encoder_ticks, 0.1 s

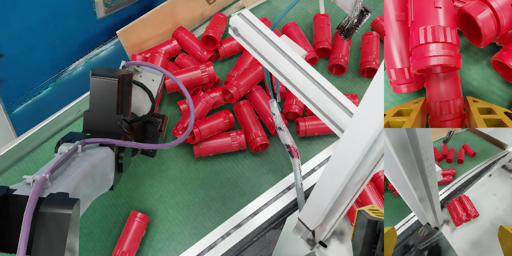R joints -19 51 65 -49 -16 -10, 267 -212 312, 84 -1 -54, -2 -100 -1, 93. L joints -4 122 76 1 7 10, 537 107 44, 69 -18 -70, -28 -96 -3, 32. Camera 76 4 777, 52 3 -85, 5 -100 0
1830,2623,2786,1495,1870,1939,93,2001,3434,2913,2054,2132,2162,32

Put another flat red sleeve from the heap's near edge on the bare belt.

1830,2623,2786,1495,1870,1939,93,2013,3430,2905,2047,2186,2219,18
